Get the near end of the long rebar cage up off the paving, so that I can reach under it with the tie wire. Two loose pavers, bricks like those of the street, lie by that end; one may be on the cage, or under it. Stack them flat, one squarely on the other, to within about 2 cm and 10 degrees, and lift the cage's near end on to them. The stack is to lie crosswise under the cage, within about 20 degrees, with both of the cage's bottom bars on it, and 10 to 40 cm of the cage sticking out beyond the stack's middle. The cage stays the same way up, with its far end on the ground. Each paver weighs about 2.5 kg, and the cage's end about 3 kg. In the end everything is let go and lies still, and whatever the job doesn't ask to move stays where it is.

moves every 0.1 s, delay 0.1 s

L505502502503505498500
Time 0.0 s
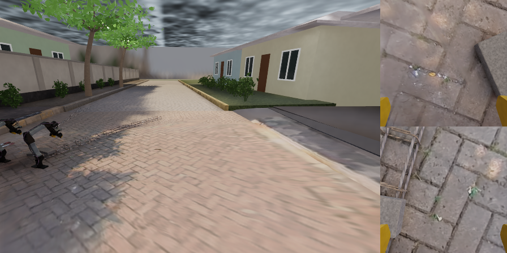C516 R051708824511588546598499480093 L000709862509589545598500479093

L511504503507510496500
L518513499510517493488
L522515494513522490488
L524517489516525489485
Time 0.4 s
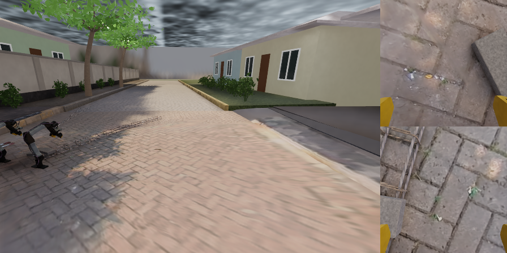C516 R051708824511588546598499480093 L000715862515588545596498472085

L526517489517527488491
L528520489517528488486
L528520490517528487491
L528521489517528487487
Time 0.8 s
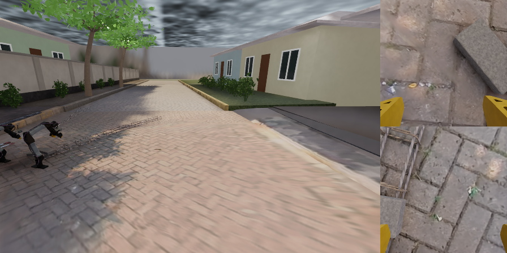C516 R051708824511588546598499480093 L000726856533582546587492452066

L527520488518528487491
L527519488519529487486
L527519487519529487490
L527519487519528487486
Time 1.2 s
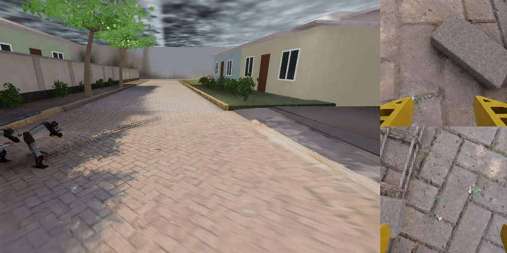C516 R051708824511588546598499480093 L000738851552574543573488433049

L527520486519528487491
L526520486520527486487
L525520486520527486491
L523523486516525486486
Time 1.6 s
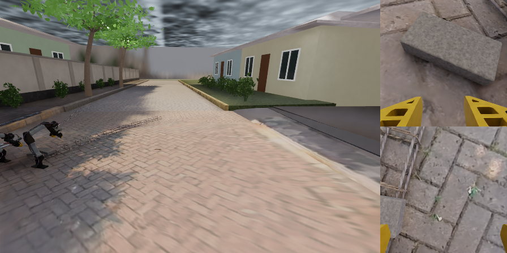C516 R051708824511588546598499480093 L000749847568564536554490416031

L522524485512523486491
L517514488510517489495
L517513487509516488491
L517512486508515488491
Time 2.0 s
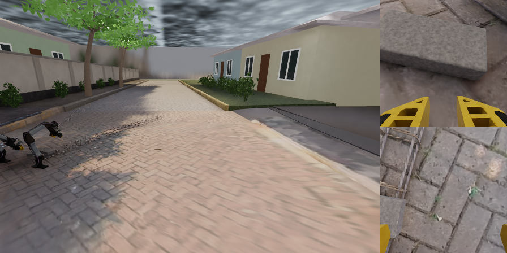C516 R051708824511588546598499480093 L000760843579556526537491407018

L517515484504514488495
L517513484505514488495
L517507487507514488495
L515505488507512489500
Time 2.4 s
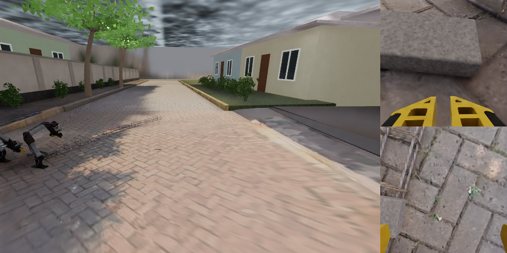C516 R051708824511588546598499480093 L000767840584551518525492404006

L514502488507511489500
L513500489506509490500
L511497491504507491500
L510497490503506491496
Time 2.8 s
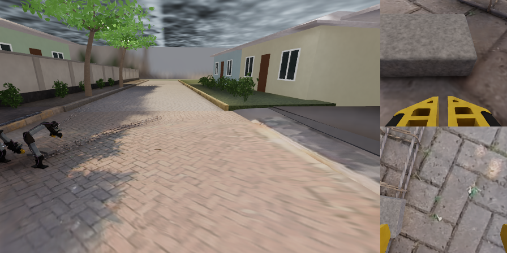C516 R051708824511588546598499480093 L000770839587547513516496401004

L510497490502506491500
L511499488500507491500
L511499488500507491500
L510496489500505491500
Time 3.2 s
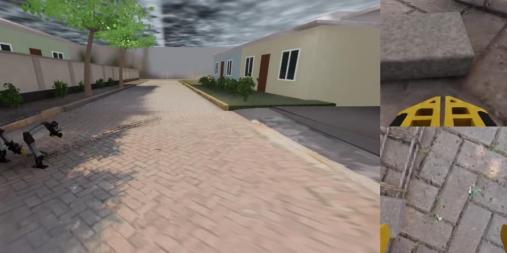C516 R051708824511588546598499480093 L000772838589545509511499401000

L508493492500503492500
L507491493500502492500
L507492492499502492500
L507492491498502492500
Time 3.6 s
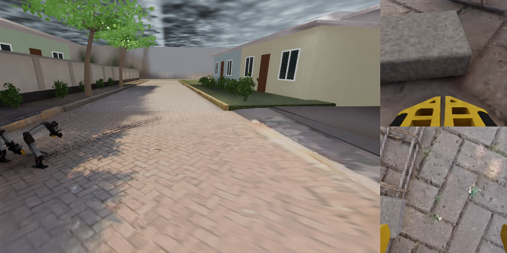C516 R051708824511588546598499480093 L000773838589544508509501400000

L507492491497501493500
L506493491497501494500
L504495493497501495500
L502496496498500497500
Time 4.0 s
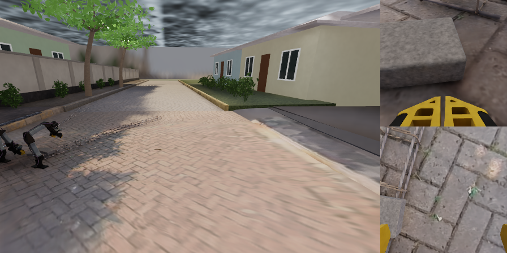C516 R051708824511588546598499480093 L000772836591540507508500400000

L501497497
L500499498
hold
hold
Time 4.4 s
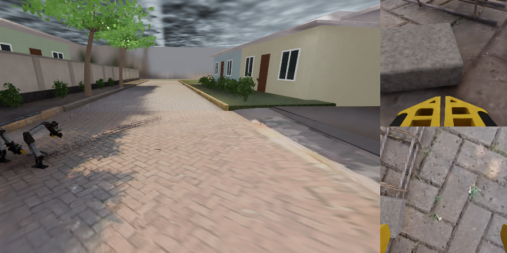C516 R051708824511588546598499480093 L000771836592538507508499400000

hold
hold
hold
L508506508502497502500
L515511516503495502500
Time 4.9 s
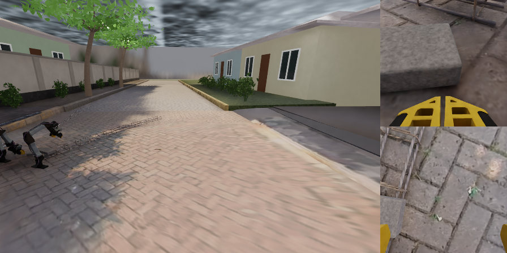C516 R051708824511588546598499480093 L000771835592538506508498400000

L519512514504496502500
L517509517505496502500
L512505517506497502500
L509504514505497502500
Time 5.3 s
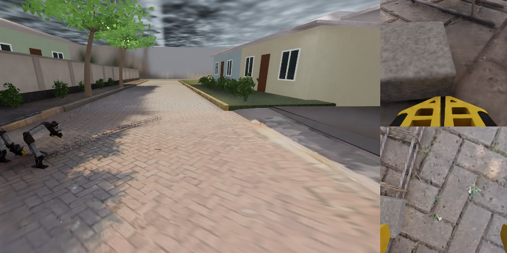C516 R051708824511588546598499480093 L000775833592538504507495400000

L506503513505497502500
L506503510504498502500
L505500509504499501500
L506498509506501500500
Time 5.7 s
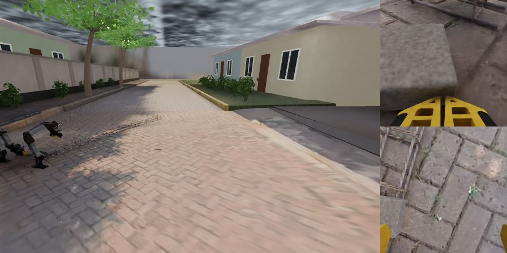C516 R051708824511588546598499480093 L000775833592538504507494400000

L508496508507502499500
L510493508508503497500
L511491509509504496500
L512489509510504496500
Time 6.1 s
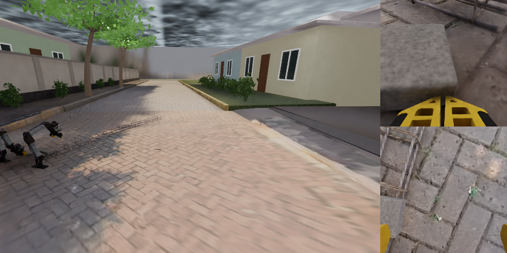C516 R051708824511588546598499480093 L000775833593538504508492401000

L512489512511503496500
L500500500500500500500
L500500500
hold
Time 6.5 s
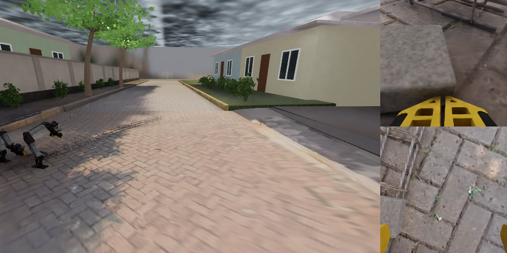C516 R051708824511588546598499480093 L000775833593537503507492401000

hold
L498501502505502502500
L496503504509503503500
L497502509509502503500
L498500516508501502500
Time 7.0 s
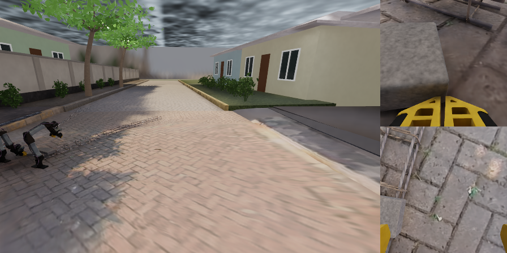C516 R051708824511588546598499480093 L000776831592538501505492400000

L501498518507500500500
L502496517506500499500
L504493512506501496500
L506488510507502494500
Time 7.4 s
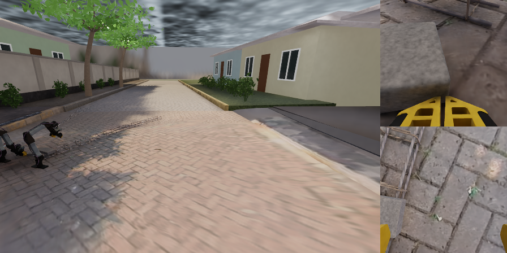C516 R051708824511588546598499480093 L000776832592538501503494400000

L507485510507503492500
L508484509507504491500
L508483509508504491500
L509481509508505490500
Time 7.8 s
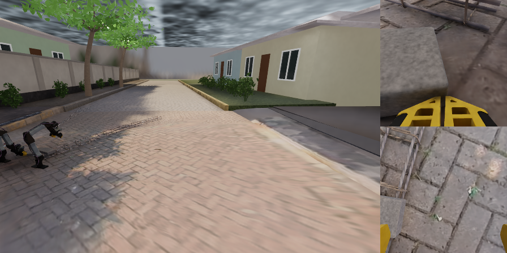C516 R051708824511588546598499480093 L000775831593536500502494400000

L510481510508504491500
L511481511509504491500
L513481511510504491500
L515481512511505491500
L516482512512505492500
L500500500500500500500
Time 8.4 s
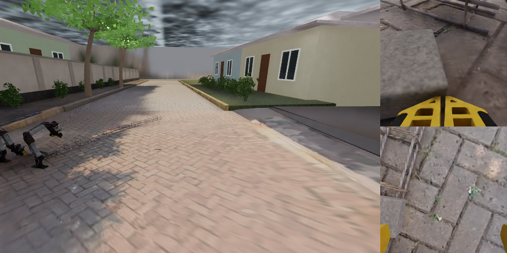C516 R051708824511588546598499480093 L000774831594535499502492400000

L500500500
L496500500
L496499502
L497499503
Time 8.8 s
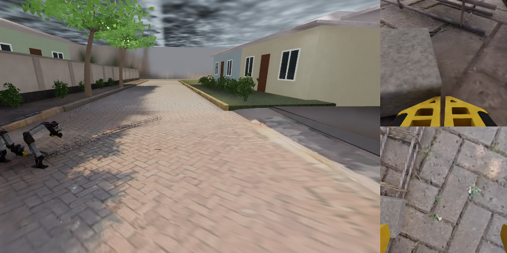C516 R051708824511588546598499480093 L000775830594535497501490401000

L498498506503500499500
L499497508504500499500
L499497509504499499500
L499497510504499499500
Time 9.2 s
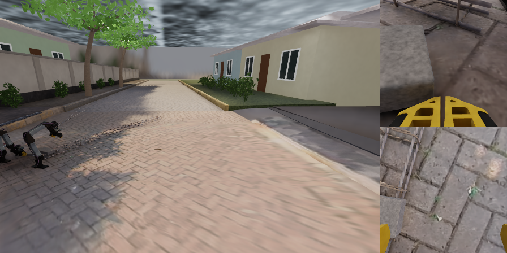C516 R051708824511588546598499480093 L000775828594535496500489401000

L500497510504499499500
L500497508503500499500
L500499505
L500500503
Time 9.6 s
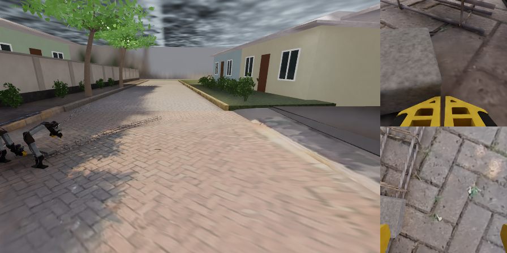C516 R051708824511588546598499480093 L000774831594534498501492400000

hold
hold
hold
R494502500500501500500 L499498498494498503514
R489504499500503500500 L498497496489497507506
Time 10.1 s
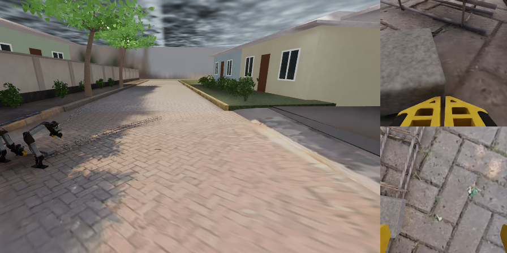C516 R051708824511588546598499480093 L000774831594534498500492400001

R476508498 L497490498485495511506
R466508496501503499500 L496486500482493514500
R473503496502503498500 L496490499484494513500
R475502496503504498500 L496493496481494514505
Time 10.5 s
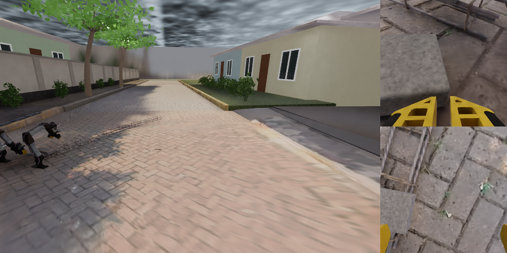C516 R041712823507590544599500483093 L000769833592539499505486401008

R475505497502504497500 L496495494480494515505
R471507497502503498500 L497492496482494515500
R470507497502503498495 L496490497483494515506
R471506498503504498495 L496490496481494516506
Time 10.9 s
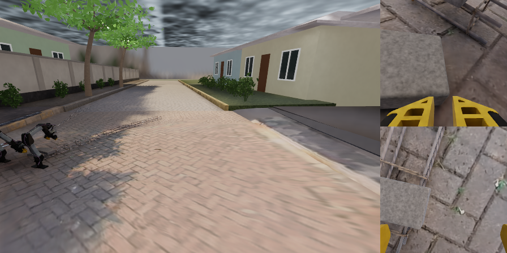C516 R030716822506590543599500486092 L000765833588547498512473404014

R472506498503503498500 L495492495482494515500
R471506498503503499500 L496493496482493516506
R470506498503503499500 L496494496482492517506
R471506498503503499500 L497495498483493517500
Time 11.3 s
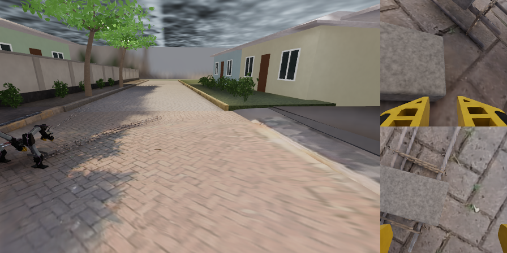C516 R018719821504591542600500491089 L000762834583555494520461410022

R470507499503503499500 L498497502484492517506
R469509500502503499500 L499500504484491517506
R470509501502502498500 L499504504484491517500
R468512502501502498495 L500506505484490518505
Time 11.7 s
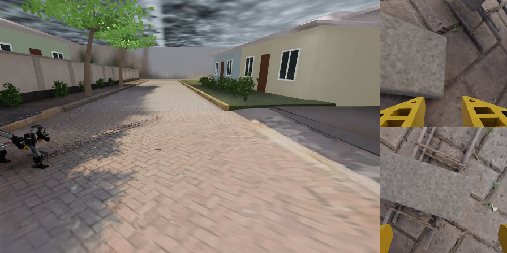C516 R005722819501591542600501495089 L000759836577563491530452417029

R467513502501502498495 L500506506485490519505
R469512502501501498500 L500505507487490518500
R468512501501501498500 L500505508487489519506
R467513501501501498500 L499506508487488520506
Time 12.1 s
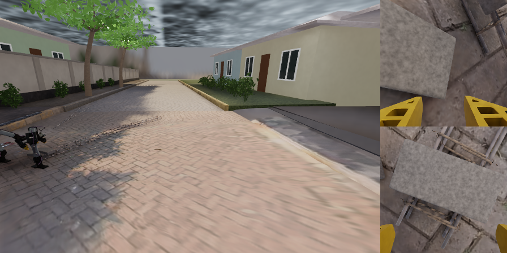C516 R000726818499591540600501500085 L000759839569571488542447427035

R468512501501500498500 L499505507488489519500
R467512502502500498500 L499505508489488519506
R465510502502500499500 L499505508490488520506
R466508502502500499500 L499505508491488520500
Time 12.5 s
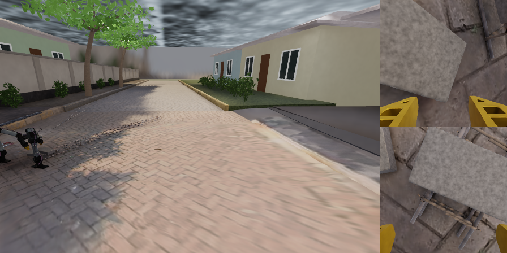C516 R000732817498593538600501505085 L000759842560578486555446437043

R464507503503500499495 L498504509491487520506
R462504504503499500495 L498505509491486521506
R464502504504499500500 L497505509492487520500
R463504504503499500500 L498505509493487521505
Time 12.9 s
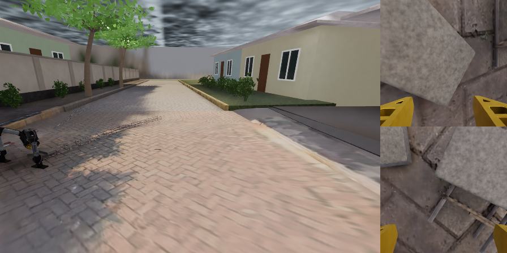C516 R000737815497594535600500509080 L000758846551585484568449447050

R461505503503499500500 L497504509494486521505
R464504503503499500500 L497503508495487520500
R462506502503499499500 L496503509496486521506
R461506501503498499500 L496504510496485522506
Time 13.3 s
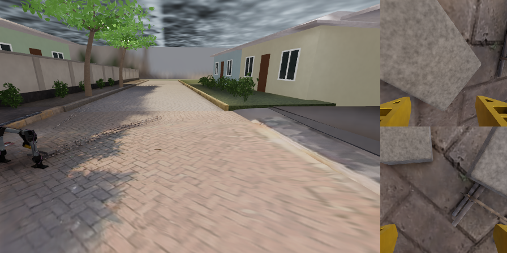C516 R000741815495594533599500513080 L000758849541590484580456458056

R464505501503498499500 L496504509497486521500
R464507501502498499495 L497504510498485522507
R463507501502498499495 L497503511499484523507
R469505502 L496502510500486520500
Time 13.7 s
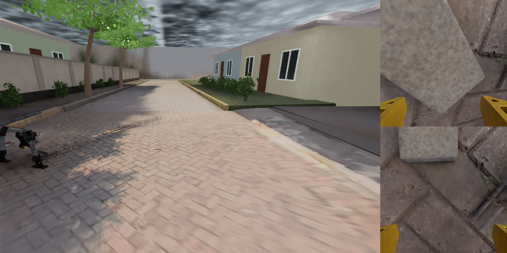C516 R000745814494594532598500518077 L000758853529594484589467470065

R474505500502499498500 L496503511501484521506
R478504500502499498500 L495503512502482524506
R485501501 L497502516503480526509
R493500500502500498500 L496502517505478527506
